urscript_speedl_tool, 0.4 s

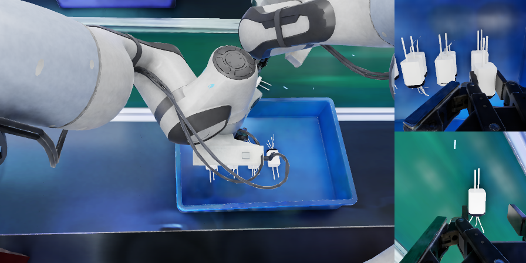R 212 788 592, 0 100 1, -52 1 -85, 55. L 83 776 343, 1 100 1, -100 1 -3, 27. Camera 857, 5 89 45, 100 -5 0

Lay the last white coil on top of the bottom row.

speedl(in_tool([0.001, 0.001, 0.008, 0.00, 0.00, 0.00]), a=5) # right
rq_move(97) # right
speedl(in_tool([0.000, 0.000, 0.010, 0.00, 0.01, -0.01]), a=5) # left
rq_move(255) # left
